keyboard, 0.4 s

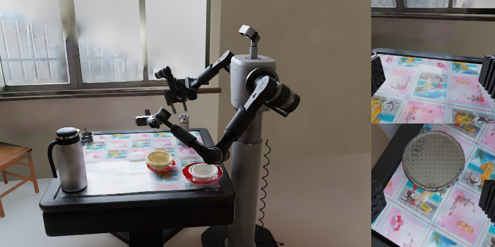R -35 657 2039, 30 87 -40, -81 1 -58, 80. L -233 631 1821, -28 20 94, 96 0 28, 80. Camera 878, 0 34 94, 100 0 0

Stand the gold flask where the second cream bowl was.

esc
